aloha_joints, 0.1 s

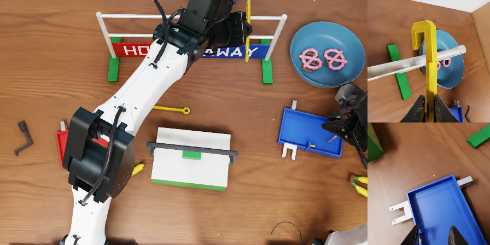R joints -30 100 67 -62 -45 -85, 306 -300 119, 31 63 -71, 81 -57 -16, 24. L joints -30 124 110 -25 24 -35, 494 -101 214, 44 -70 -57, -30 -71 64, 7. Camera 28 32 901, 33 1 -94, 1 -100 -1
[-0.516, 2.164, 1.917, -0.429, 0.420, -0.610, 0.08, -0.522, 1.745, 1.173, -1.089, -0.782, -1.489, 0.27]

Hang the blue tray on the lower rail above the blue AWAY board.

[-0.516, 2.164, 1.917, -0.429, 0.420, -0.610, 0.00, -0.592, 1.779, 1.156, -1.154, -0.732, -1.781, 0.27]
